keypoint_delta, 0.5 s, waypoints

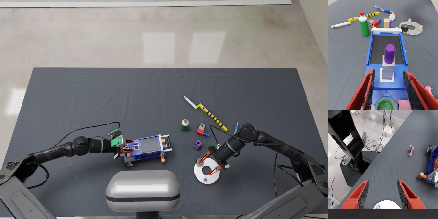R 191 940 200, -60 67 -43, -54 5 84, 54. L -141 1040 321, 86 49 16, 19 0 -98, 39. Camera 1208, 2 89 45, 100 -2 0

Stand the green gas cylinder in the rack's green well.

R500459499505500493496500508 L488489498500500497498499506
